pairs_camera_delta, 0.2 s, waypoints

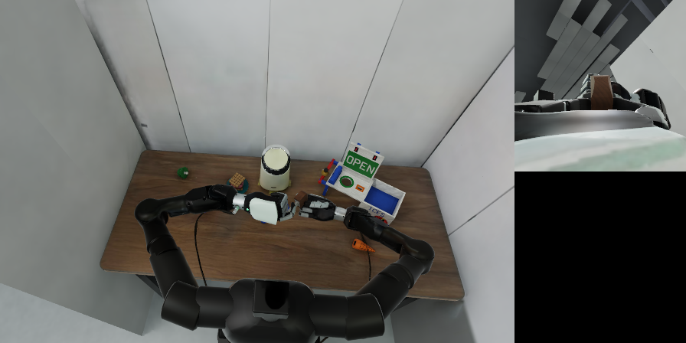R 158 105 1066, -56 -26 -79, -68 -40 61, 23, tips -42 134 169, -41 182 164, -32 123 100, -54 126 97, -74 129 93. L 107 102 1006, 72 -21 66, 67 44 -59, 19, tips 10 134 177, 13 174 173, 16 127 110, 35 129 106, 53 131 102. Camera 1165, 0 -57 -82

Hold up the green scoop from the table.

R: position x=+0 y=+0 z=+0 grip=-23 thumb thumb_x=+0 thumb_y=-1 thumb_z=+0 index index_x=+0 index_y=-1 index_z=+0 middle middle_x=+0 middle_y=+0 middle_z=+0 | L: position x=-16 y=-1 z=+1 rotation rx=+0.0 ry=-0.4 rz=+0.5 grip=+9 thumb thumb_x=+0 thumb_y=+1 thumb_z=+0 index index_x=+0 index_y=+0 index_z=+0
